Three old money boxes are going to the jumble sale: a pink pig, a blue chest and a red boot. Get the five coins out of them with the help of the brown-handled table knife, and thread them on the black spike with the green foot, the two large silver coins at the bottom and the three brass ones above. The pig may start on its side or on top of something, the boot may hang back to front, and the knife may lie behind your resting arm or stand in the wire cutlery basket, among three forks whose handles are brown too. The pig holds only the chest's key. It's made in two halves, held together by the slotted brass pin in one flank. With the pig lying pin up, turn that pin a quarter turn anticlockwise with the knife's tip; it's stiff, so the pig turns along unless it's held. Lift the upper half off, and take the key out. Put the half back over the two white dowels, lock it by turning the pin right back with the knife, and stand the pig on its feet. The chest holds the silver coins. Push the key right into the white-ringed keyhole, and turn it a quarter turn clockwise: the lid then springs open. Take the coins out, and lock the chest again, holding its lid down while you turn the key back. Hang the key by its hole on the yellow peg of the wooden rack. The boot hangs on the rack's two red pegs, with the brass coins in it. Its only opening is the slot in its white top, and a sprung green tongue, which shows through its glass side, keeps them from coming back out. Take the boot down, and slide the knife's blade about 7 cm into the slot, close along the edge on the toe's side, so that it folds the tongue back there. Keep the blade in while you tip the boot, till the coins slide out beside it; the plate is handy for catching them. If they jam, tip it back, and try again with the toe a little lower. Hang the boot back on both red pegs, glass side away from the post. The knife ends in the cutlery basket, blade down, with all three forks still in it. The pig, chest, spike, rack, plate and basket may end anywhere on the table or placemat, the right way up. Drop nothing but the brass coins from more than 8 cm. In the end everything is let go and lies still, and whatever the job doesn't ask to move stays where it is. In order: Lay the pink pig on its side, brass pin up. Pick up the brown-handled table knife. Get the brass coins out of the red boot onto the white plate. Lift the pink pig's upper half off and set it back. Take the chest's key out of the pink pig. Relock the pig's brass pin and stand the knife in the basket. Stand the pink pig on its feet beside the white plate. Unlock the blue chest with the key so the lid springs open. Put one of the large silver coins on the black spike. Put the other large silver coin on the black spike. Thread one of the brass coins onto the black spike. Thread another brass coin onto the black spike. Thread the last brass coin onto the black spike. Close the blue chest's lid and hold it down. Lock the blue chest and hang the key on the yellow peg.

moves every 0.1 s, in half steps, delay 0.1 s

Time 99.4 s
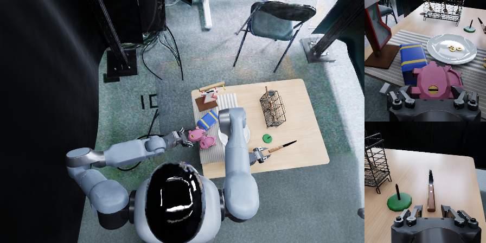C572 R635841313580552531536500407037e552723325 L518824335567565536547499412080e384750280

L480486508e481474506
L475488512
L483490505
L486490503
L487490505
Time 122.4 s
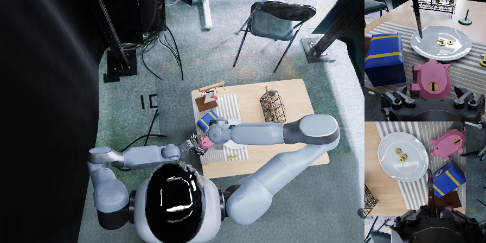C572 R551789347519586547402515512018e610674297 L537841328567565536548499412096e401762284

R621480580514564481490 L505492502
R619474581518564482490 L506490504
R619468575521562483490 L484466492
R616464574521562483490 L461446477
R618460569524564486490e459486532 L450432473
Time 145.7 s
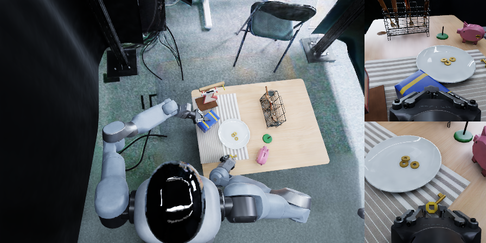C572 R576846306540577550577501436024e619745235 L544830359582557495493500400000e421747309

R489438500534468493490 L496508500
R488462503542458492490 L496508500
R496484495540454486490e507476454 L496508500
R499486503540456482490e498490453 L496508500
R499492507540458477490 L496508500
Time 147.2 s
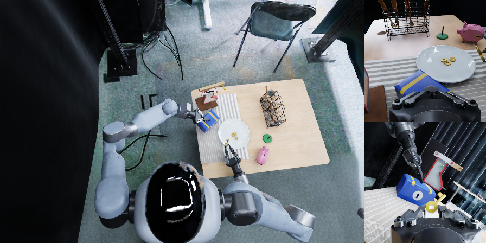C572 R565830322468508594576443531024e616743220 L544830359582557495493500400000e421747309

R490498539507484437490e531466539 L496508500
R478496537502488436490 L496508500
R477498535500492437490 L496508500
R474496532497498439490 L496508500
R477496535494504438490 L496508500
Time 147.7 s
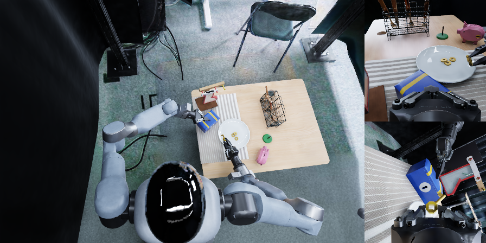C572 R564832332470530591520409536024e621738227 L544830359582557495493500400000e421747309

R472496533493508440490 L496508500
R474498532493510440490e490528528 L496508500
R476504525491514441490e454570478 L496508500
R477506524492518443490 L496508500
R493516514493528445490 L496508500
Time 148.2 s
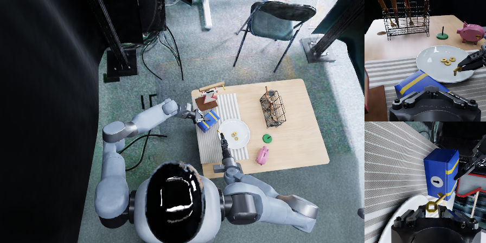C572 R559834339496544590475413542023e616745227 L544830359582557495493500400000e421747309

R511526506492534437490e297640388 L496508500
R505534517491532445490e311620438 L496508500
R492538529492528458490e336600484 L496508500
R487528522494516481490e403558505 L496508500
R494512511 L496508500
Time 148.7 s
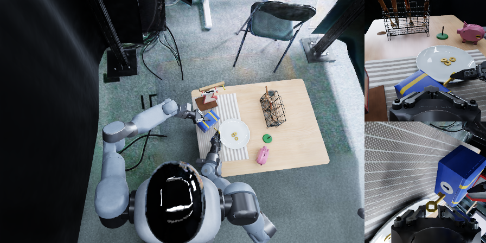C572 R556839344528544585453429552023e583769211 L544830359582557495493500400000e421747309

R506504500 L496508500
L496508500
L496508500
L496508500
L496508500
L496508500
R498500501494502502490 L496508500
R497496503489502505490 L496508500
R494488511493502503490e466508486 L496508500
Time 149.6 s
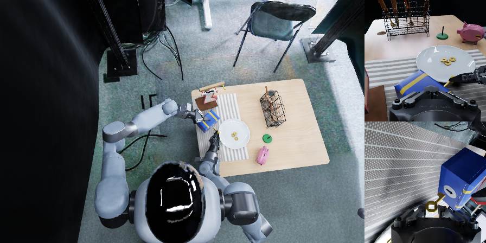C572 R556841344530548583454431556023e580771211 L544830359582557495493500400000e421747309

R495486515496502502490e451512479 L496508500
R496498502 L496508500
R503498501 L496508500
L496508500
L496508500
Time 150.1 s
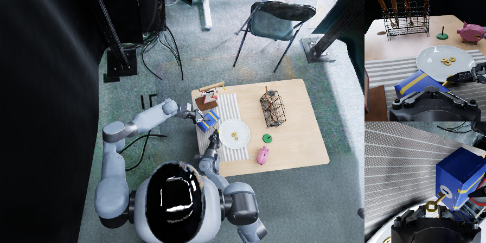C572 R555840345530551581456432559023e574773209 L544830359582557495493500400000e421747309

L496508500
L496508500
L496508500
L496508500
R499500503 L496508500
R496500506 L496508500
R495500509e468506489 L496508500
R493498509e462508487 L496508500
R495502504 L496508500
R496502506 L496508500
R495502509 L496508500
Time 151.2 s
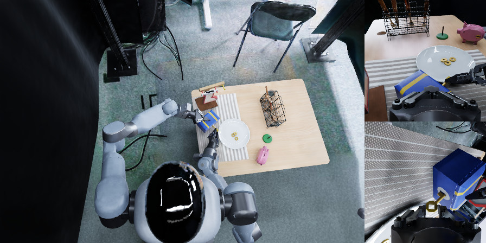C572 R554840347530551581456432559023e569774208 L544830359582557495493500400000e421747309

R495500509 L496508500
R494500507e489504500 L496508500
R495500504e488502498 L497508497
L497508497
L497508497
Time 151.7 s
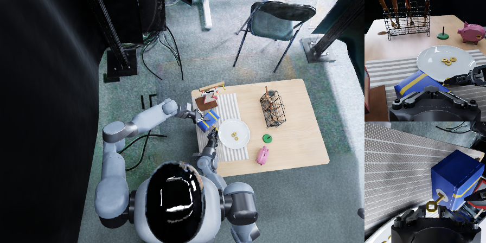C572 R553840348530550581456432559023e567775209 L544830359582557495494501400000e421747309

L497508497
L497508497
L497508497
L497508497
R496500506502498499490 L497508497
R494502511502496499490 L497508497
R491502515502494499490 L497508497
R492500516 L495508498
R495500509490498513490 L495508498
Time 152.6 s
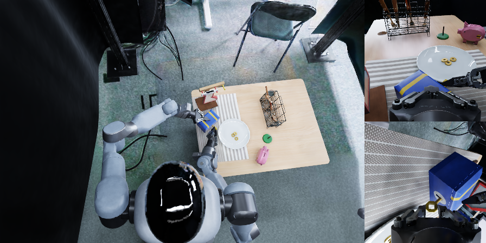C572 R551840350528549582454432557023e568775210 L544830359582557495494501400000e421747309

R499502503479500523490 L497508497
R499500503475498529490 L497508497
R499498503475498529490e546496529 L497508497
R501498502474500528490e549496536 L496508495
R501498502474500526490 L496506495
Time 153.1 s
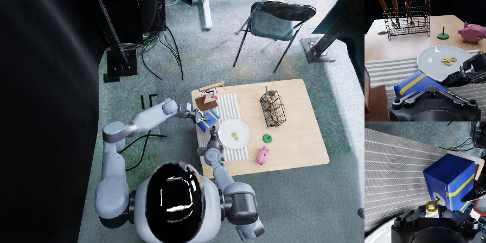C572 R551840350515568571469435569023e573775214 L544830359582557495494501400000e421747309

R501498502474500528490 L497506497
R501498502475498529490 L497506497
R501498502474498528490 L497506497
R501498502474500528490 L497506497
R501500502474500528490 L497506497
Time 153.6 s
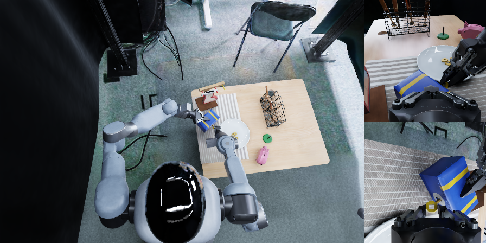C572 R551840350494585553484447583023e579776223 L544830359582557495494501400000e421747309

R501500502474500528490e525498552 L497506497
R501500502474500528490e530496557 L497506497
R501500502474500528490 L497506497
R501500502474500528490 L497506497
R501500502473500528490 L497506497
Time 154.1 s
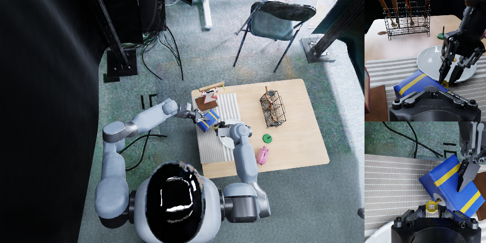C572 R550840350472590533496465594023e583775236 L544830359582557495494501400000e421747309

R501500502473500530490e544478562 L497506497
R501500502475500529490e555470562 L497506497
R501502502474500528490 L497506497
R501502502473500528490 L497506497
R501500502473500528490e529472566 L497506497
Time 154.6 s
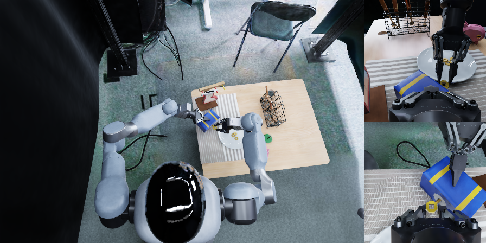C572 R550840350446584510502490599023e591771252 L544830359582557495494501400000e421747309

R501500502473502528490e535464566 L497506497
R501502502474500528490 L497506497
R501502502474500528490 L497506497
R501500502483502518490e524466549 L491492504
R501502502493502505490e528472521 L486480508
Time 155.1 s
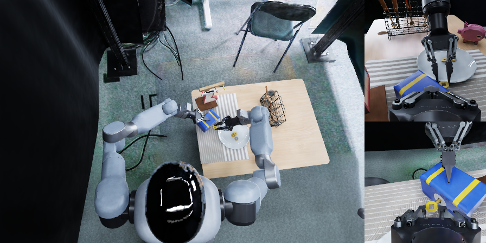C572 R550840350428570494502511599024e595765266 L544830359582558495494500400000e421747309

L482470518
L484464524
L482466529
Re527474508 L479472532
Re534468510 L477480535
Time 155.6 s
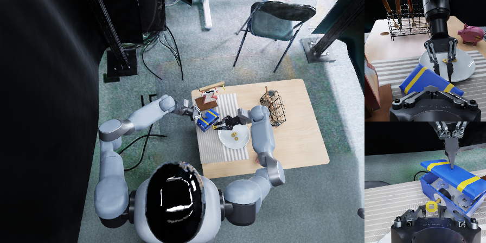C572 R549840350428569495503511599024e598762268 L539824363581558494493500400000e418744310

R507502497 L475486538
R506500498 L473496539
R506500498 L473500539
R506500498e521476509 L479504534
R506500498e526472511 L484506530
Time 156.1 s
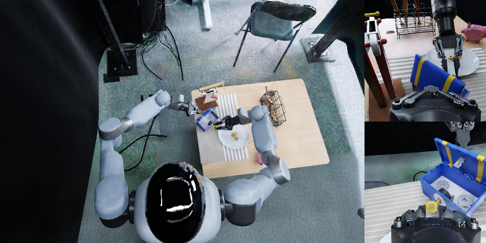C572 R549840350428569494503511599024e602758269 L533825369581558494493500400000e419743311

R506502498 L488504524
R504502498 L492500516
R504500498 L494498513
R504500498e515480509 L496498512
R504500498e517476510 L495498515
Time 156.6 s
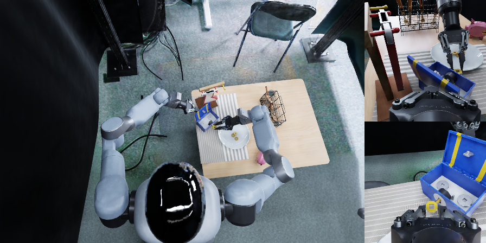C572 R550840350428570494503511599024e604755271 L530827373581558495493500400000e421743311

R506502498 L493500516
R504502498 L493500516
R504502498 L496498512
R504500498e509486505 L499496509
R504500498e509486505 L502494506
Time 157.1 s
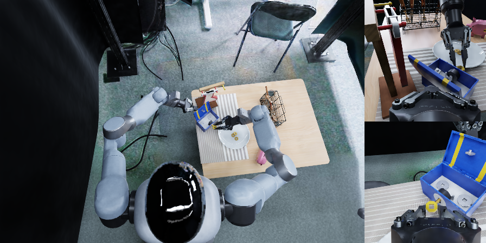C572 R550840350428570494503511599024e606752272 L528828375581558495493500400000e423743312

R506502498 L503492503
R504502498 L503492503
R504500498 L502492504
R504500498 L502494504
R504502498 L502494504
R504502498 L502494504
R504500498 L502494504
R504500498 L502494506
R504500498 L502494504
R504500498 L501496502
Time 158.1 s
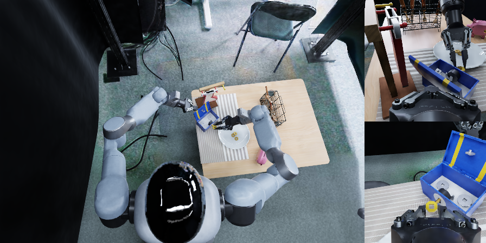C572 R550840350428570494502511599024e607751272 L528828375581558495493500400000e423743312

R504502498 L501496502
R504502498 L502496504
L502496504
L502498504
L500498504
L501496502
L501496502
L501496502
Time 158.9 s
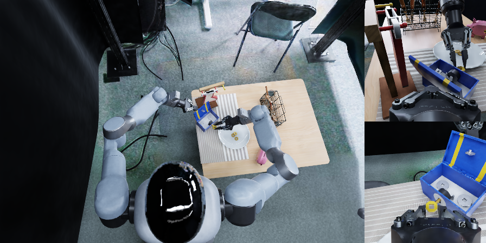C572 R550840350429570494502511599024e607751272 L528828375581558495493500400000e423743312

L502498504
L502498504
L502498504
L501496502
L501496502
R502500499500500500515 L501496502
R502500499500500500515 L502496504
R499500498500500500513 L502496504
R492496501 L502498504
R490496502 L501498502
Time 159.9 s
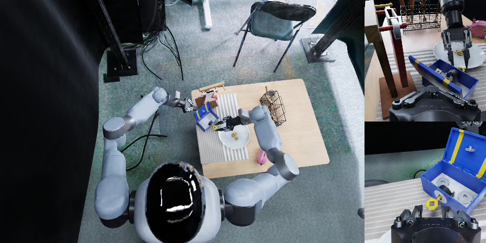C572 R551841350429570494503512599037e608750272 L528828375581558495493500400000e423743312

R491494504 L501496502
R491494504 L501496502
R511460506503498497500 L500498504
R532426509503498492500 L500498504
R508424519507498480500 L501498502
R466442522510496470500e533448508 L503496501
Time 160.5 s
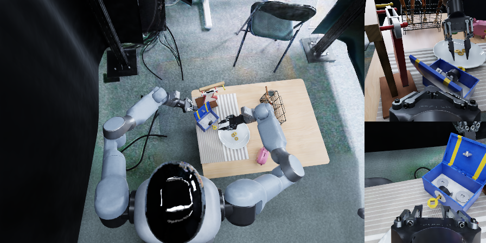C572 R557832351436577495505511599037e612746271 L528828376581558495494500400000e423743312

R428464518511490470500e515462526 L503496501
R438480517510492470500 L501496502
R453490511506494483500 L501496502
R457492511504494488500 L500498504
R468498511504498483500 L500498504
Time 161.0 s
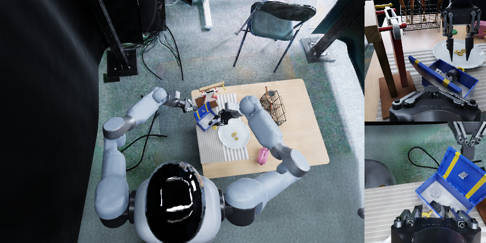C572 R546828355454589497503504600037e614740275 L528828375581558495493500400000e423743312

R459494510503496486500 L502498504
R466494507503496490500e490492528 L503496501
R475494508503498492500e494490522 L503496501
R481496506504498490500 L501496502
R480496508504496488500 L501496502
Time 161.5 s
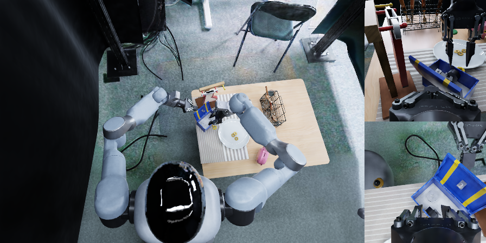C572 R541828357465594499502502600037e611740281 L528828375581558495493500400000e423743312

R474494506503496486500 L501496502
R477494507503496486500 L502498504
R479494502503496490500 L500498504
R486496502 L500498504
R492496501e501490508 L501496502
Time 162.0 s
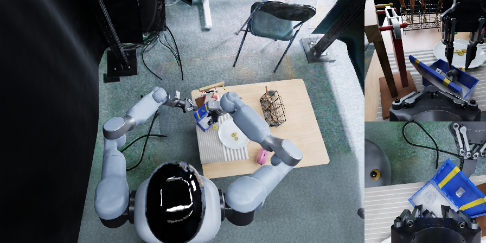C572 R538828358476597500500500600037e608739286 L528828376581558495494500400000e423743312

R494498500e502492506 L501496502
R498498501 L501496502
R498498501 L502498504
R496498502 L502498504
R496498502
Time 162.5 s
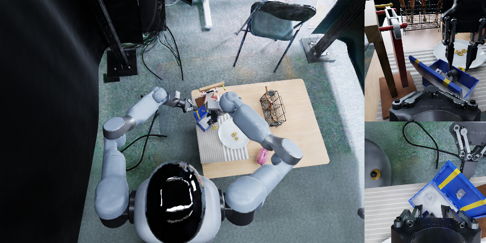C572 R537828358476597500500500600037e608739286 L528828376581558495494500400000e423743312

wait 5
R493522499
R490546496
R495540489
R496536491
R494536500
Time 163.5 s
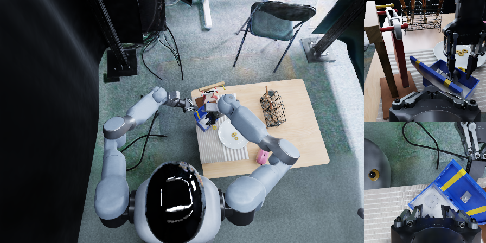C572 R536834358476597501500499600037e607741286 L529827376581558495494500400000e423743312

R494538496
R497532497
R497526499
R496524495
R498520496
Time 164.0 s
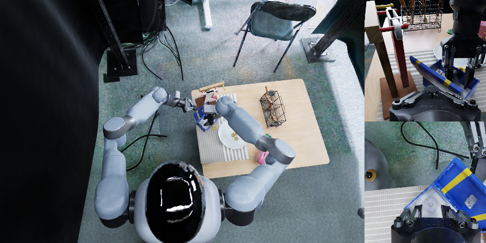C572 R534841358476597501500499600037e604744287 L529827376581558495494500400000e423743312

R498518496
R499516498
R498516496
R498516496
R500512496498500501480
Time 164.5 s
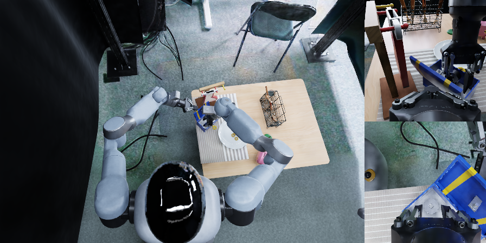C572 R533844358475597501500499600037e603746287 L529827376581558495494500400000e423743312

R501508497498500501480
R501504497498500501486
R501502497500500500487
R501502497500500500487
R501504497500500500487
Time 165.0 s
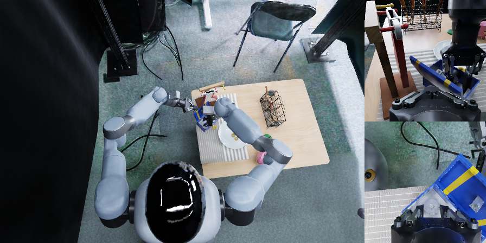C572 R533845358475597500500500600032e603746287 L529827376581558495494500400000e423743312

R503504497
R503502497
R503502497
R503504497
R503504497
R503502497
R503502497
R503504497
R503504497
R503502497
R503502497
R503504497
R504504498
R504502498
R503502497
R503504497
R504504498
R504502498
R503502497
R503504497
R504504498
R503502497
R503502497
R504504498
R504504498
R503470497
R503438497
R506416493
R508416482
R520438459
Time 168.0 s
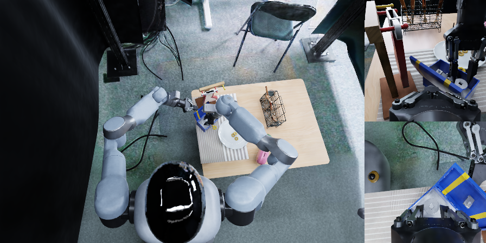C572 R534833356475597500501500600032e607741286 L529827376581558495494500400000e423743312

R527456448
R535470438e548460459
R520482459e531468475
R534486467
R549486465
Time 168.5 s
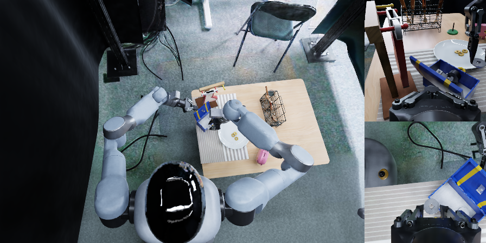C572 R541824345475597500500499600032e618732277 L529827376581558495494500400000e423743312

R566486460
R538490472
R541492475
R554492474
R575494472
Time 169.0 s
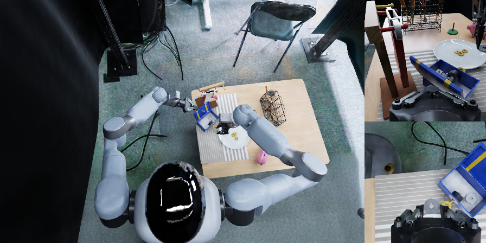C572 R555821338475597501500499600032e624725267 L529827376581558495494500400000e423743312

R547496479
R546498481
R556498479
R577498477
R552500485
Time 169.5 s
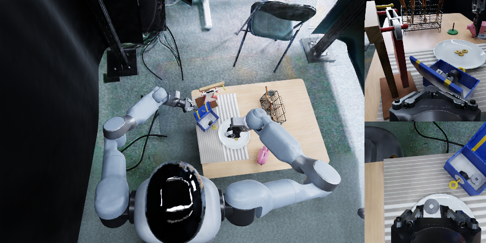C572 R569820333475597500500499600032e629716259 L529827376581558495494500400000e423743312

R553500487
R561500486
R584502483
R554502489
R555502486
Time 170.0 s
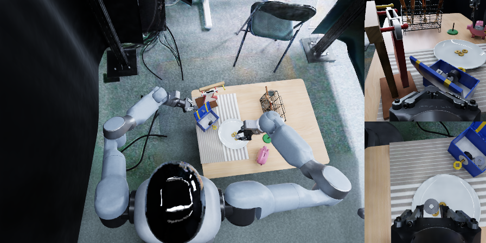C572 R582820330475597501500499600032e632710253 L529827376581558495494500400000e423743312

R562500483
R583502481
R555502486
R555504486
R563502485
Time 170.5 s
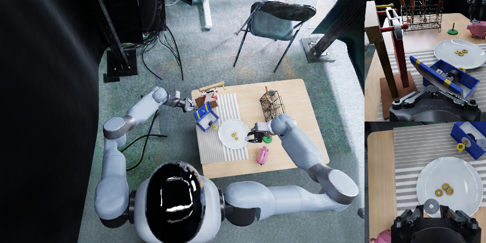C572 R595820327475597501499499600032e633704249 L529827376581558495494500400000e423743312

R584504483
R556502488
R556504490
R563504492
R586506489
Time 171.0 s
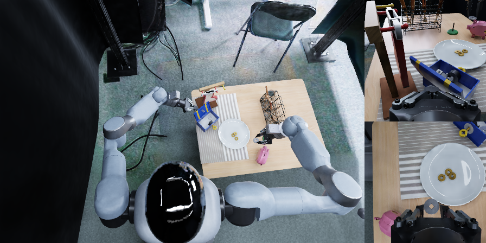C572 R611820325475597501499499600031e633701247 L529827376581558495494500400000e423743312

R559504491
R558508498
R564510502
R580512506
R556508505
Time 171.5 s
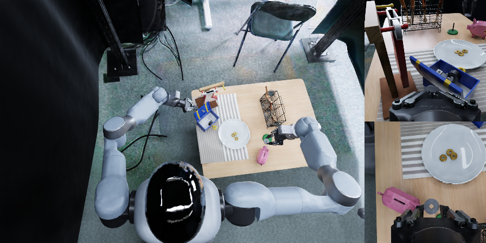C572 R625822324475597500499500600031e633703248 L529827376581558495494500400000e423743312

R538514524
R526518537
R525518541e491528542
R526514533e492516538
R522510528
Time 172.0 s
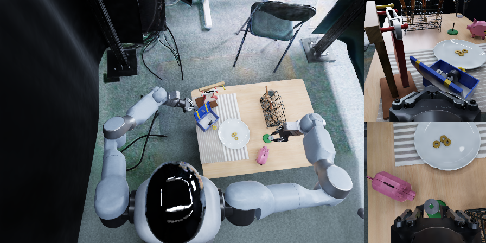C572 R633826331475597500500500600031e632709254 L529827376581558495494500400000e423743312

R515508516
R511512506
R508514503
R503516501
R503516501
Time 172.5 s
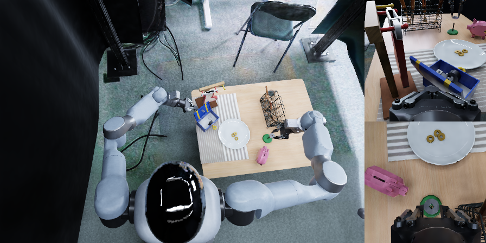C572 R635829335475597501500499600031e630712259 L529827376581558495494500400000e423743312

R504516498
R502516499
R504510498
R503506497
R503502497
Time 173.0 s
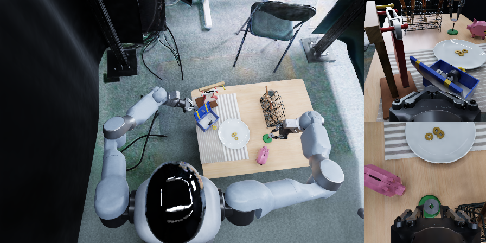C572 R635831335475597501500499600031e630714260 L529827376581558495494500400000e423743312

R503502497
R503502497
R501502497
R500502496
R500502496
R500502496
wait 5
R502502499
R502506499
R502508499
R500510500
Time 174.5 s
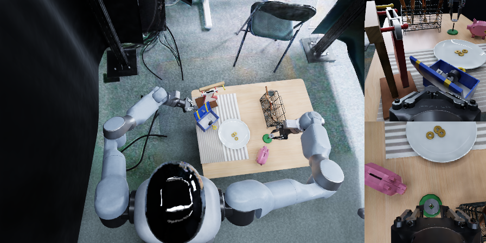C572 R636832335475597500500500600031e630714260 L529827376581558495494500400000e423743312

R498510501
R498510501
R500510500
R500510500
R500512500
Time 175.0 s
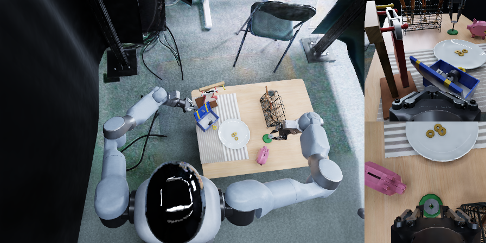C572 R636834335475597500500500600031e629715261 L529827376581558495494500400000e423743312

R499512503
R498514501
R500516500
R500528500
R500536500
